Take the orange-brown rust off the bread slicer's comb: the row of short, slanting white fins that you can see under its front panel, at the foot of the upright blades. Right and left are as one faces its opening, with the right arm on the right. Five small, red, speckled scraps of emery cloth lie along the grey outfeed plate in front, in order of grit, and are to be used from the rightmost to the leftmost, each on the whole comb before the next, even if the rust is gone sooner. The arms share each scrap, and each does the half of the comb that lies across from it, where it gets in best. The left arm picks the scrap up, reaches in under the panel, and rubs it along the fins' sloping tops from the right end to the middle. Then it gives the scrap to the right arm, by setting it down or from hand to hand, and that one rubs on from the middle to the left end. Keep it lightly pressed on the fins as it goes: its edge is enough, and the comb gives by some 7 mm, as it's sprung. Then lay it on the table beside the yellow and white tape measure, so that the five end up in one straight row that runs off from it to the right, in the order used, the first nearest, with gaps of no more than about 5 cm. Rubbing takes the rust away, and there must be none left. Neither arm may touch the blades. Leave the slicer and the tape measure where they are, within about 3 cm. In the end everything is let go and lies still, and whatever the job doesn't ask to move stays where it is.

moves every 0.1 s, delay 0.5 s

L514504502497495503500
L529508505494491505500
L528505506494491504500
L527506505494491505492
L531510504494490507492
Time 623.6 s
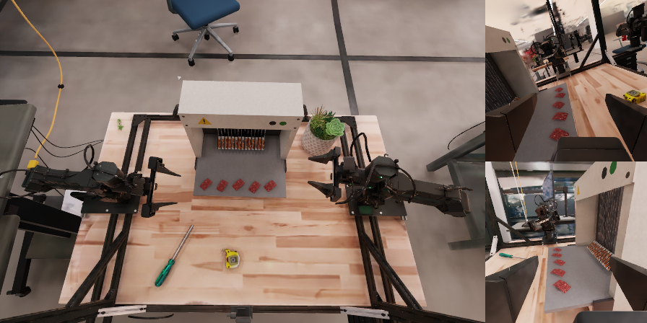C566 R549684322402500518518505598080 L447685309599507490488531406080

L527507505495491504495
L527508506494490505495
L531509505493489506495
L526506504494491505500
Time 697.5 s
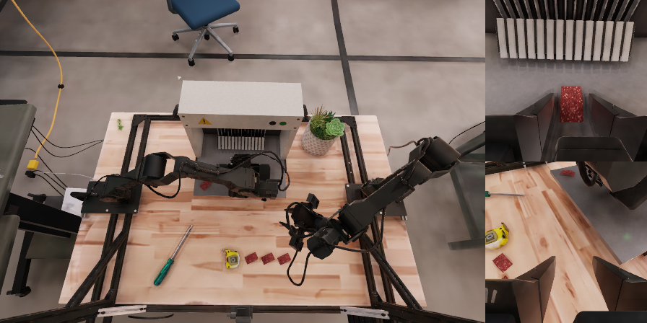C566 R530708291433565537549500587041 L499714344502566575600498499040

R495500518500513500500 L472499488501512500500
R494499518500512500500 L471500488500511501500
R492499520500513500500 L469499487500512500500
R492499519500513500500 L472499488500511500500
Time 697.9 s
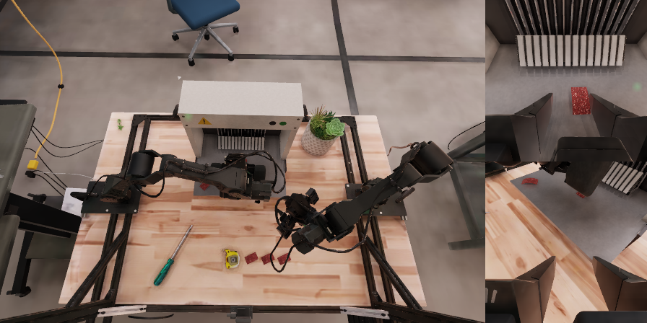C566 R528707302446565554571500571041 L493706341507566575600498492042

R490500519500513500500 L472499488500512500500
R487500521500514500500 L468498487500513500500
R488500520500513500500 L471499488500512501500
R485500521500513500500 L471499488500511501500
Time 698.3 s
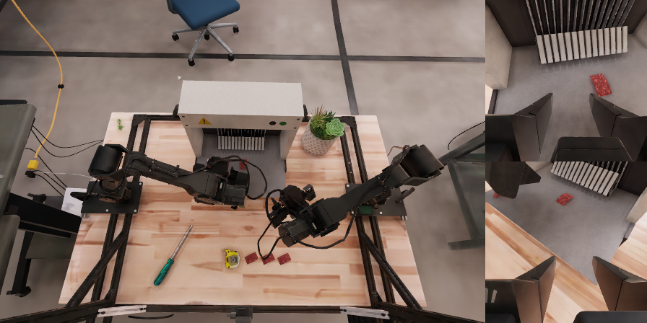C566 R525707310458565563583500556041 L481704336520566573597498476042

R480501524500514500500 L469498487500512500500
R480501522500513500500 L471499488500512500500
R479502521500511500500 L473499489500511501500
R475502522500511500500 L472499489500511501500
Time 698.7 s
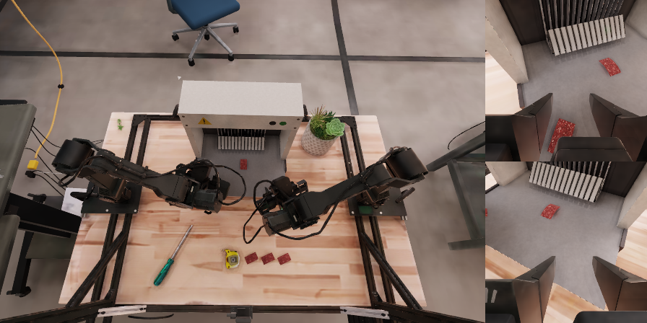C566 R521707318471565570592500539041 L469703331532566568591498459042

R475502522500511501500 L473498488500511500500
R484501514500507500500 L482500493500507500500
R488502511500505500500 L493501497
R487501511500505500500
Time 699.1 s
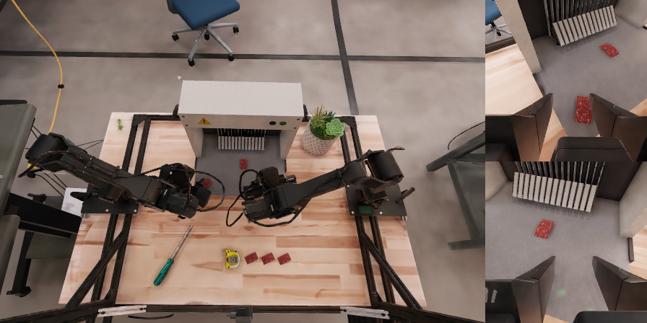C566 R515707326483565574597499523041 L459702326541566563584498447042

R487501511500505500500
R490501509500505500500
R492501506500504500500
R493501505
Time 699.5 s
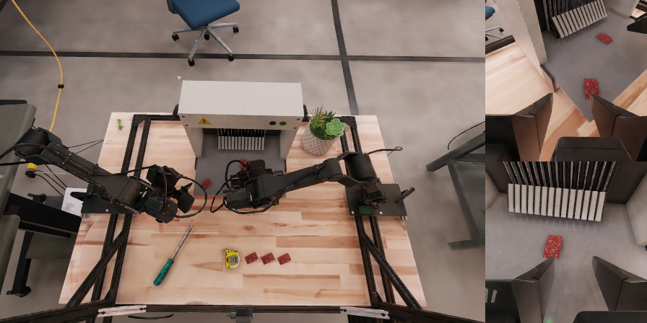C566 R506708335493565576600500509041 L449701323549566556576498436042

R494501504500502500500
R495501504
R496501504500502500500
R497500503
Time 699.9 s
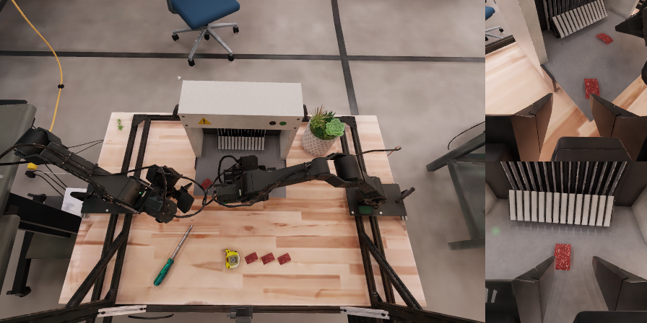C566 R501709339498565576600500503041 L449701323549566556576498436042

R497500503500502500500
R497500502
R498501501
hold
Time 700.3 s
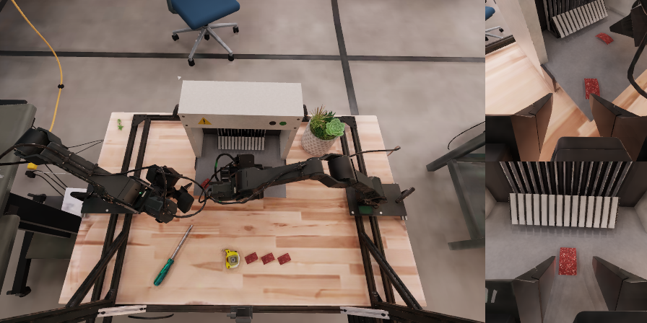C566 R499709340500565576600500500041 L449701323549566556576498436042

hold
hold
R499512504
R499523509500501500500
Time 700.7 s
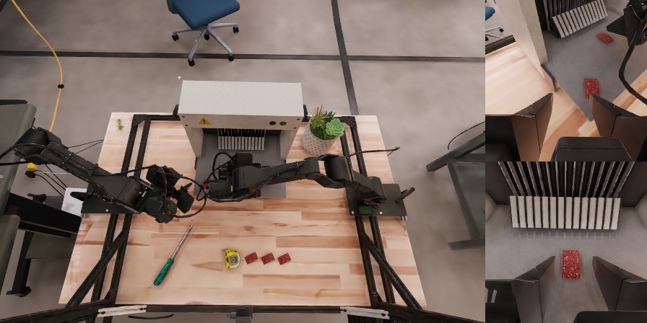C566 R498709341502565576600500498041 L449701323549566556576498436042

R500523509
R500517506
R499511502
R500509501
R501505500500500499460
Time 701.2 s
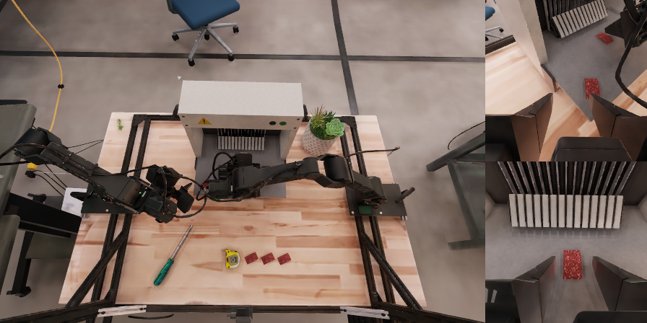C566 R497712342502565576600500497041 L449701323549566556576498436042

R501503500500500499460
R500502500500500500472
R500502500500500500476
R500502500500500499476
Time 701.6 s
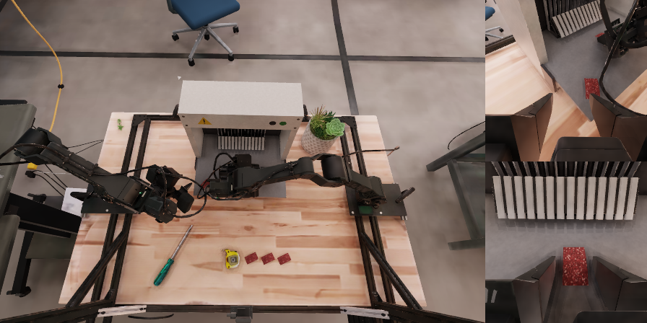C566 R497718345502565576600500497041 L449701323549566556576498436042

R501503499499500499476
R500489501500498500490
R500476504500497500490
R498473511502490500490
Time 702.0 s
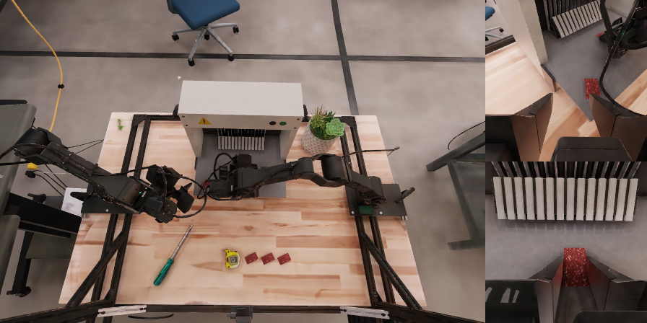C566 R497718345502564577600500497025 L449701323549566556576498436042

R496475518503484501490
R496481520504481500490
R495483521504481500490
R497490512502489501490
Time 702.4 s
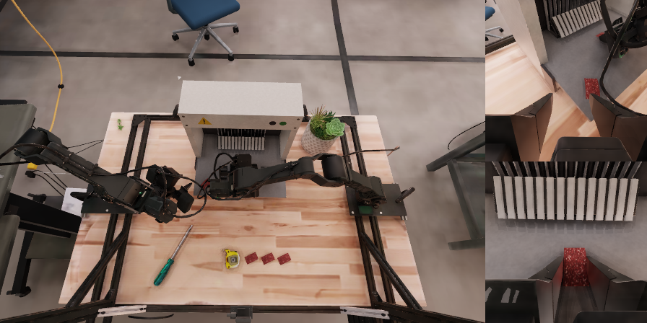C566 R497717345501565576600500498025 L449701323549566556576498436042

R499495504501496501490
R501497500
R500498500
R500498501
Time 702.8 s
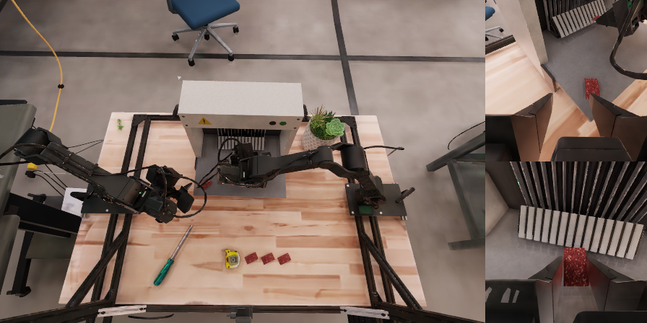C566 R496708351485563576598499520025 L449701323549566556576498436042

R500498500
hold
hold
hold
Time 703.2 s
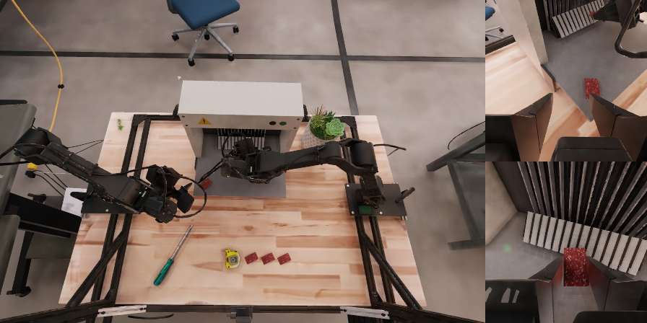C566 R496707353479562576596500527025 L449701323549566556576498436042

hold
R499506506
R498512513
R498514513
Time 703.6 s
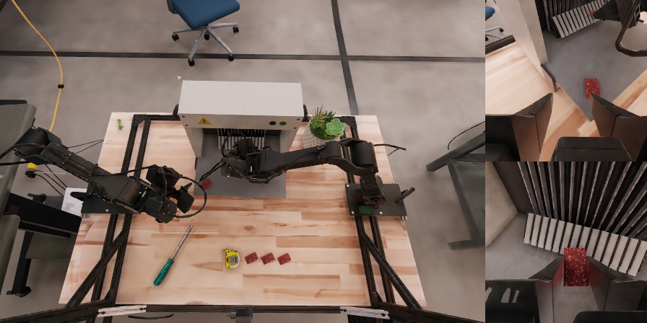C566 R496707353479562576596500527025 L449701323549566556576498436042

R499512511
R495507505
R491502502
R484500500500498500490
R480500500500497500490
R477499501500497500490
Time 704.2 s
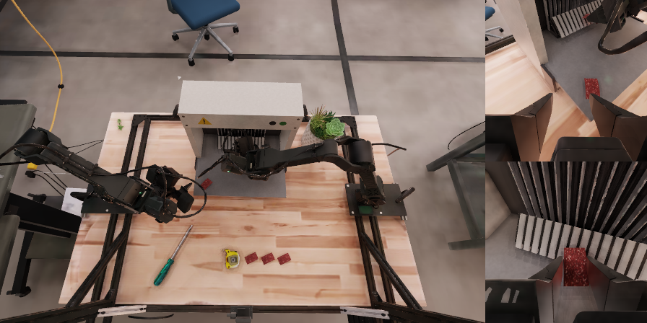C566 R495710357479562576596500527025 L449701323549566556576498436042

R476500500500497500490
R476499500500497500490
R476500500500496500490
R477499501500497500490
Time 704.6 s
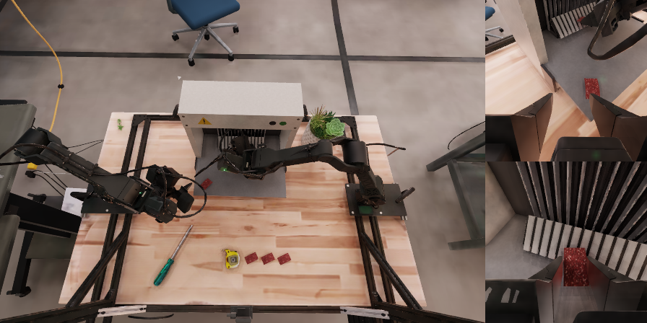C566 R492711358478561576596500527025 L449701323549566556576498436042

R477499501500497500490
R482500501
R486501501500498500490
R493497497
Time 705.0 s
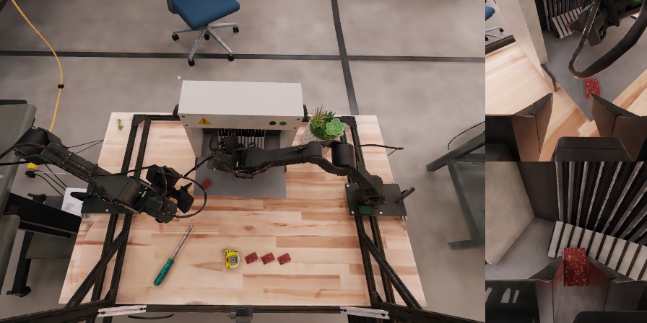C566 R481711358474561575595500532025 L449701323549566556576498436042

R497494493
R501489482500496500490
R503484473500492500490
R501488478500493500490
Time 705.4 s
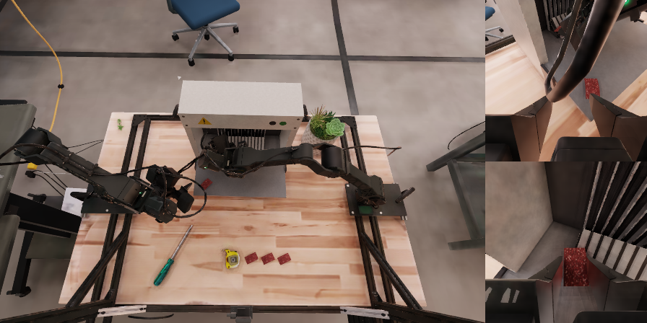C566 R473711359472561574593500536025 L449701323549566556576498436042

R509496479500492500490
R518501476500489499490
R519501473500488499490
R519501472500487500490
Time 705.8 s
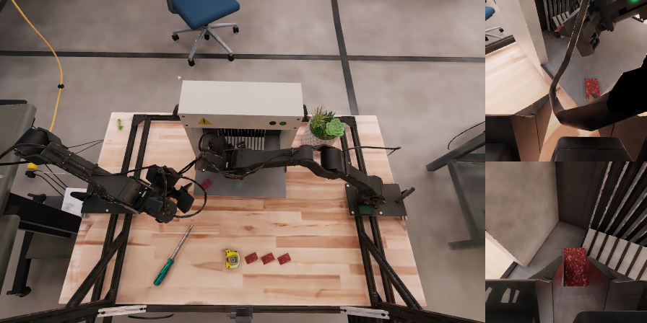C566 R473708354469561573592500540025 L449701323549566556576498436042

R522503472500487500490
R523505473500487499490
R523504471500486499490
R523504471500486500490
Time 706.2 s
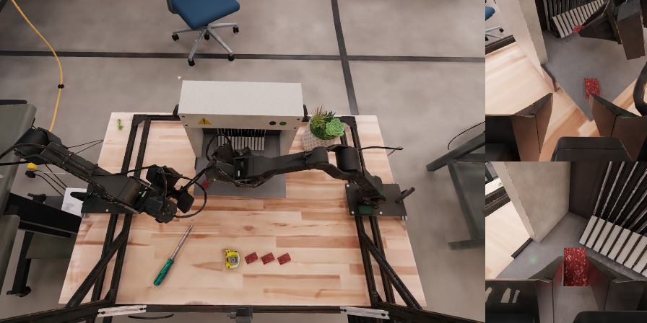C566 R477706344460562568586499552025 L449701323549566556576498436042

R523503472500487500490
R523503472500487499490
R523504472500486499490
R523504472500486500490
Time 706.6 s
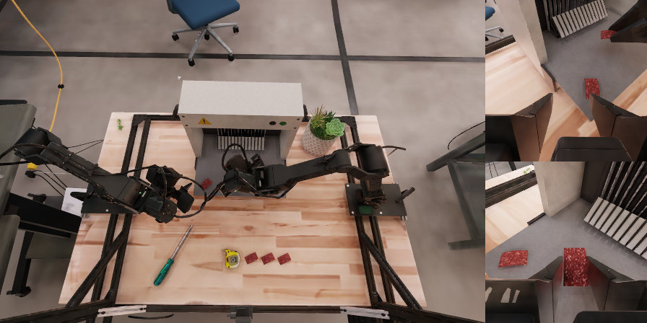C566 R485706334450562560576499565025 L449701323549566556576498436042

R523504471500487500490
R524503471500487500490
R523503472500487500490
R523503472500486500490
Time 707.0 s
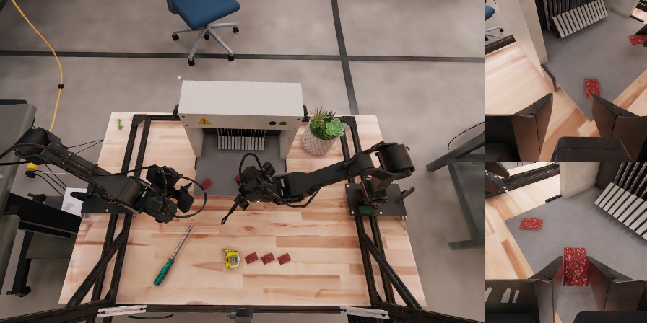C566 R494707323440563550564499577025 L449701323549566556576498436042

R523503471500486499490
R524504471500487499490
R524504471500487500490
R524503472500487500490
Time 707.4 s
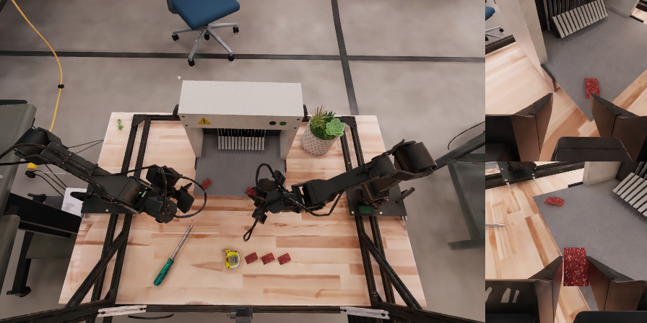C566 R504708311432563538548499588025 L449701323549566556576498436042

R523504472500487500490
R523505472500487500490
R524508472500486499490
R523509473500486499490
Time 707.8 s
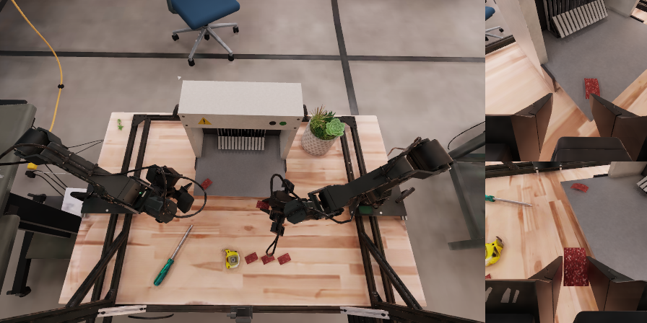C566 R515709298426563523529499596025 L449701323549566556576498436042

R522511473500487500490
R522513472500487500490
R522513473500487500490
R522514473500487500490 L509502500
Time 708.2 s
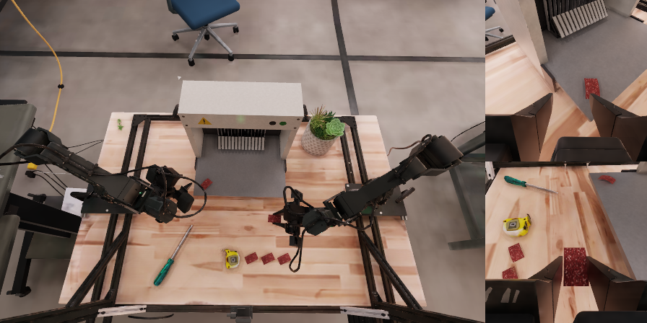C566 R525711286423563509511499599025 L449701323549566556576498436042

R523516474500487500490 L519503499501501500500
R521515476500488499490 L522503498
R513509484500492500490 L514503498
R510508487500493500490 L511504500
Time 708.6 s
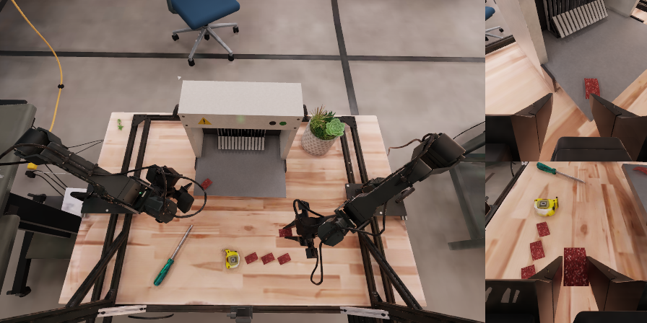C566 R534715275423564494492499600025 L449701323549566556576498436042

R510508488500494500490 L510505500
R511508488500494500490 L510506499500501500500
R509506490500495500490 L508505499
R507505492500496500490 L506504500
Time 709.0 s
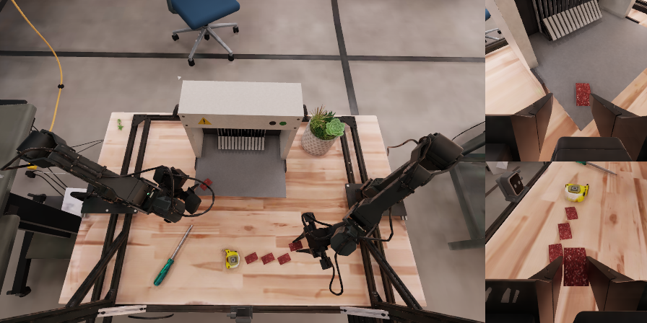C566 R542720266425564482477500597025 L454702322550566557576498435042

R505504494500497500490 L505503500
R504504495500497499490 L504502499
R503503496 L503502500
R504503496500498500490 L503502500
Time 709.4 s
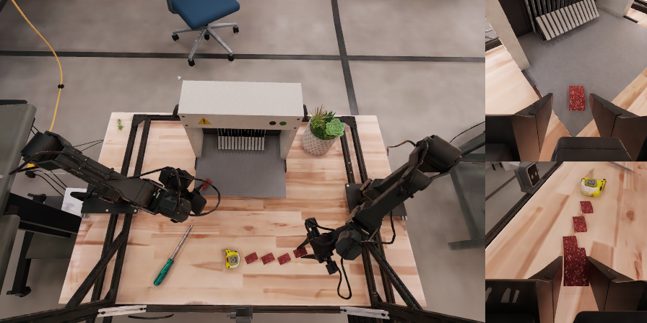C566 R547723261427564475467500595025 L459704322550566556576498434042

R503502496 L503502500
R503502496500498500490 L503502500
R503502497 L503501500
R502502499
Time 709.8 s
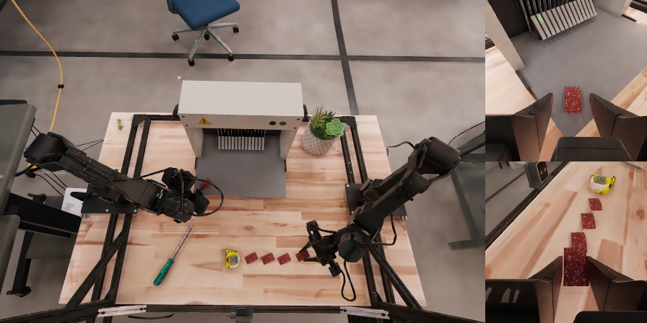C566 R549725259429564472464500593025 L461705322550566556575498434042

R501501499
hold
hold
hold
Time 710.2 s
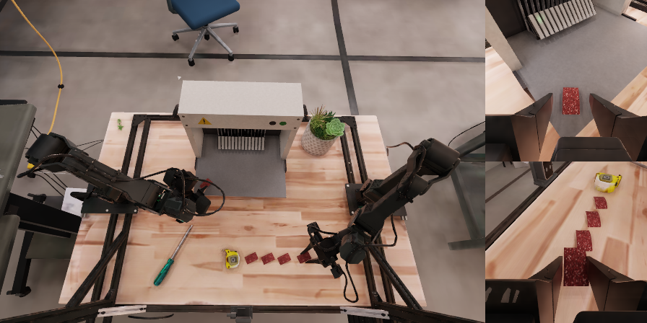C566 R550726258429564471462499592025 L462706322550566556575498434042

R497510498 L503511504
R494522497 L506523507
R496522499 L505524507
R499517500 L503517504
R501512500 L501511502
R500509500 L500509501
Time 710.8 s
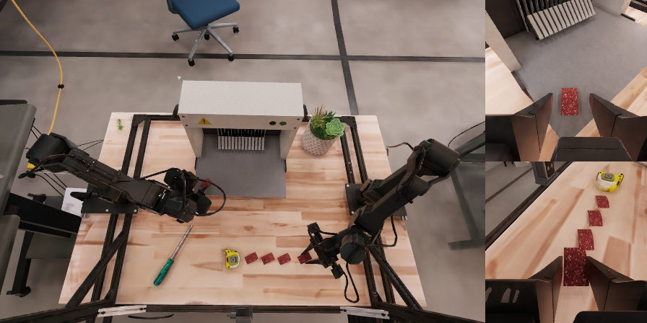C566 R550727257430565470461499592025 L462707322550566556575498434042

R501506500501499500518 L500505500500500501460
R501502500501499500518 L499503500500500501460
R501501501501499499516 L499503499499501501471
L498502500499501501476
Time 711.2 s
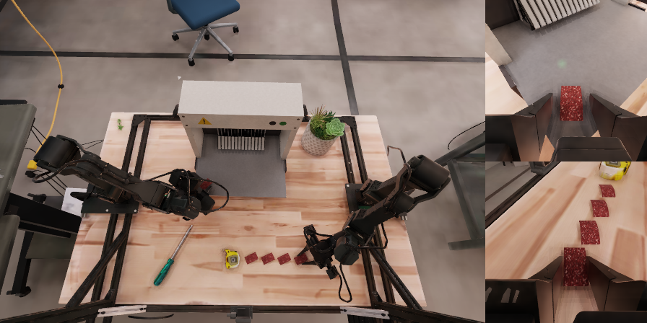C566 R549734257429564470461500592025 L464714324551566556575498434042

L498502500500500501476
L498502500500500501476
L499502500
R501491500 L498493500
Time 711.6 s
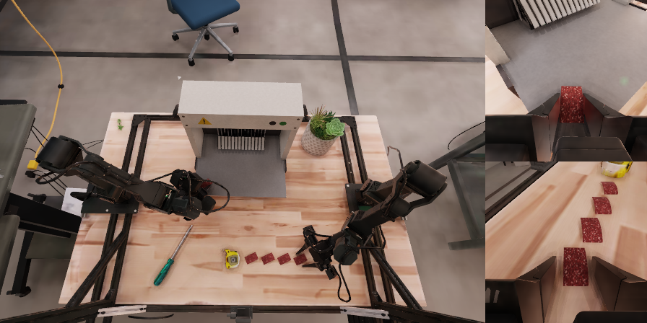C566 R549736257429564470461499592040 L465715324551565557576498435025

R500480500 L498484500
R504466504499505501500 L505476504500499500490
R508456508499511501500 L512473508500497500490
R506471506499508500500 L509483506
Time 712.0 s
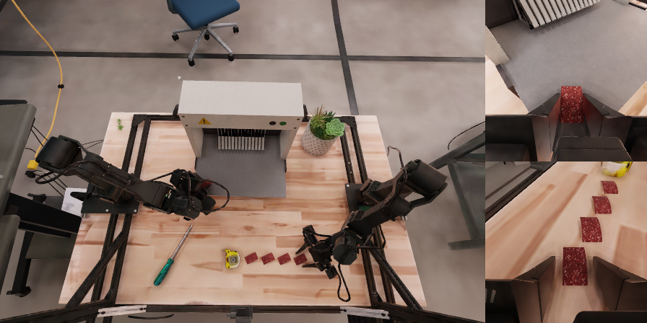C566 R549736257430564470461500592041 L465715324551565556575498434025

R501490503499503500500 L503495501
hold
hold
hold
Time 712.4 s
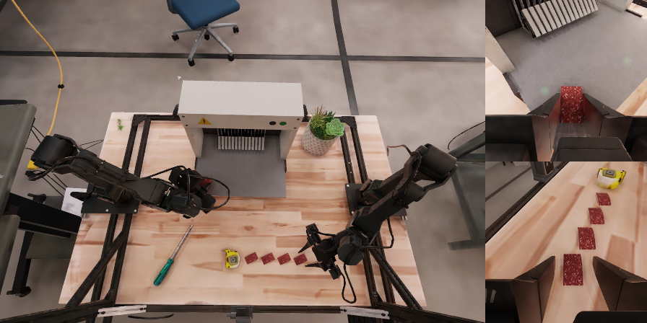C566 R550726258429564473464499593041 L466709325550566556576498435025

hold
L513499508500498500490
L526497515500495499490
L532496518501494499490
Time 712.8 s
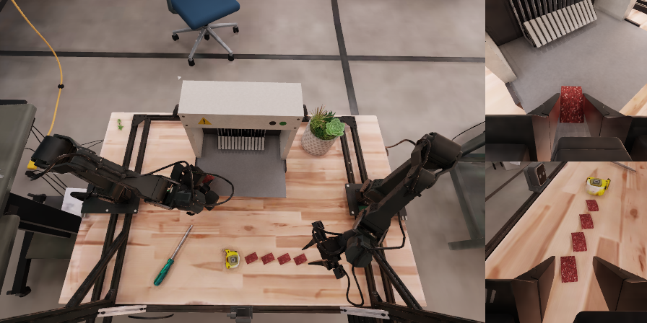C566 R551722259427564476468499595041 L467706326549566557577499436025

L521498511501496500490
L521498512500496500490
L527497515500494500490
L532496518500493499490
L521498511501496499490
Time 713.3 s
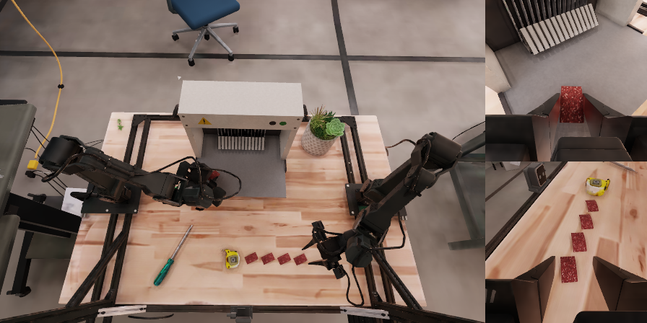C566 R551721259427564476468499595041 L474705329547566559579498439025

L521498511501496500490
L527497514501495500490
L532495518500493499490
L520498512500495499490
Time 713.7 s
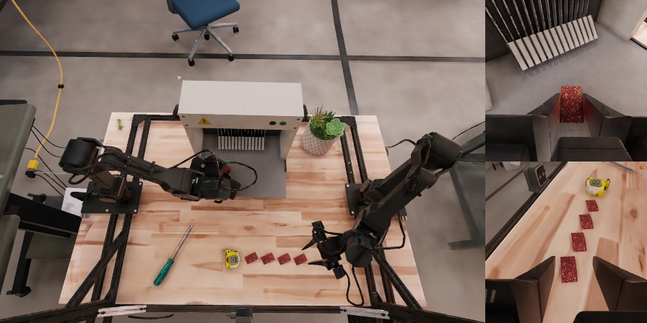C566 R551721259427564476468499595041 L484705335542566563584499445025

L521498512500496500490
L527498515500495500490
L532496517501493499490
L521497511501495499490
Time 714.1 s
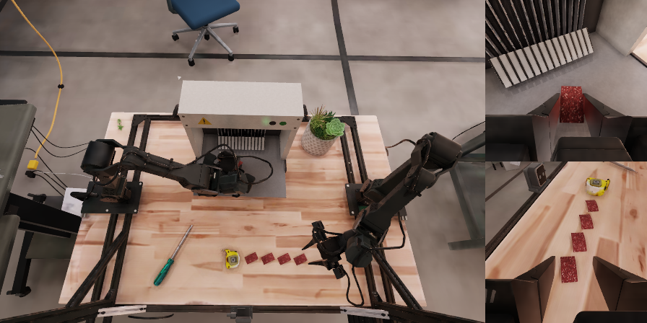C566 R551721259427564476468499595041 L495704340538565566587499451025

L521497511500496500490
L527497515500495500490
L528496516500494500490
L519504516500496499490
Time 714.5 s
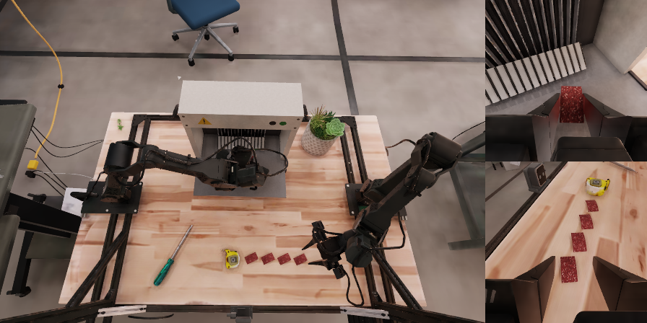C566 R551721259427564476468499595041 L504704344534565568590499456025

L512512518
L506515516
L502512512
L496506505
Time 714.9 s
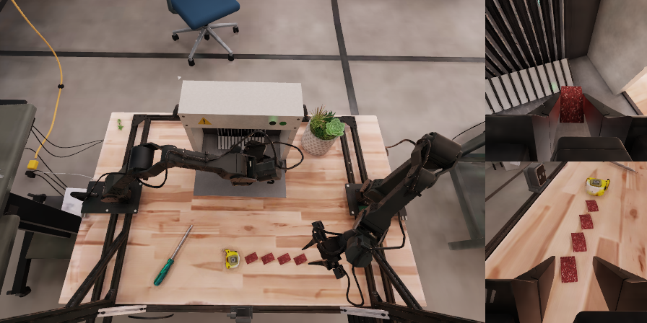C566 R551721259427564476468499595041 L515703351529564571593499464025

L491502501
L484501500
L478502501
L476502502501499501490
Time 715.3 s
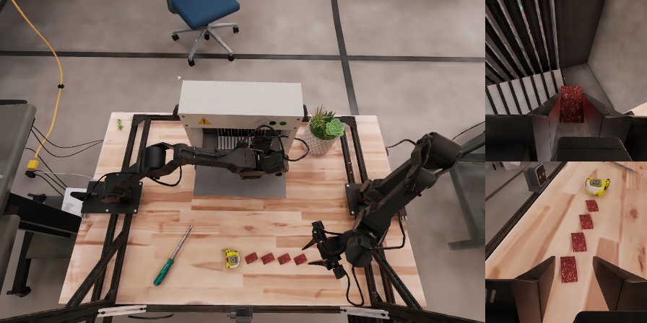C566 R551721259427564476468499595041 L520707357527564572594498467025

L475502501
L475502501
L475502501
L476501501
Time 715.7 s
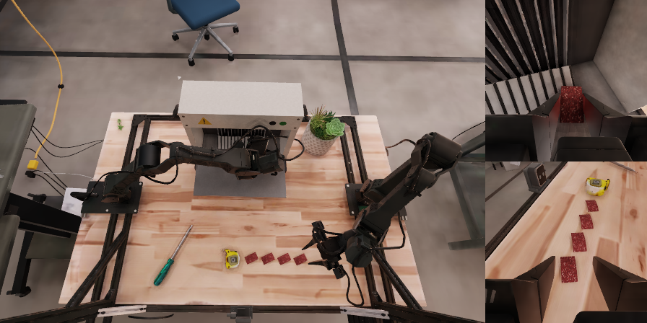C566 R551721259427564476468499595041 L515708357528564572594497466025

L476501502
L481502501
L486502501
L492497497
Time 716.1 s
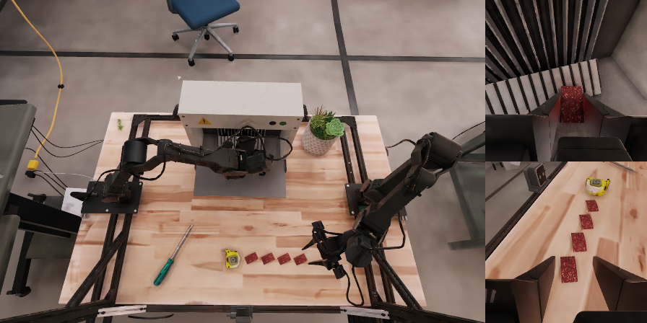C566 R551721259427564476468499595041 L506708358527563573594498467025

L495493495
R495493510500508500500 L498492484499494500490
R491486521500516500500 L499492476498488500490
R489483527499520500500 L502499475498485500490
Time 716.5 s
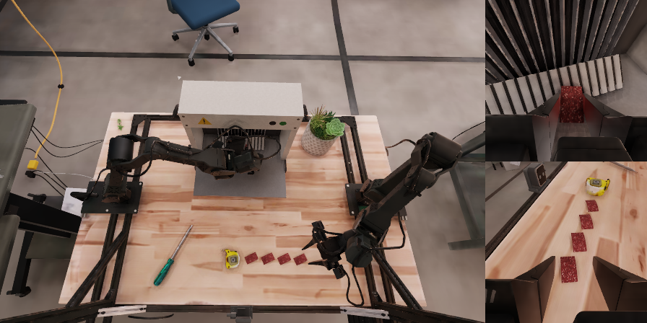C566 R551721259427564476468499595041 L498708358527563573594498467025

R489483527499520500500 L505508480498484500490
R489483526500520500500 L508512484498484500490
R489484527500520500500 L508513485498483500490
R489487527500520500500 L505513492499490499490
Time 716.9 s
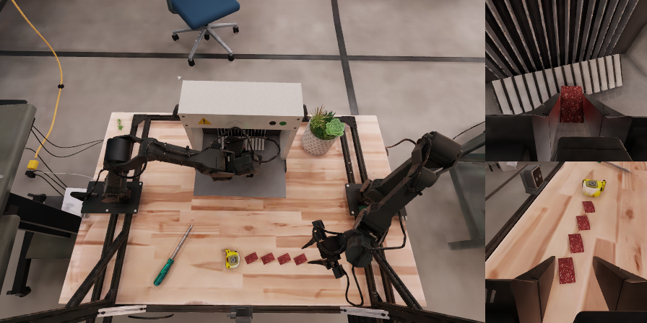C566 R550720261426564481475499597041 L496706354523564573596498471025

R489489527499520500500 L501513497499497500490
R489491527499520500500 L501512500
R489493527500520499500 L500509500
R489495526500519499500 L500505500500500500519
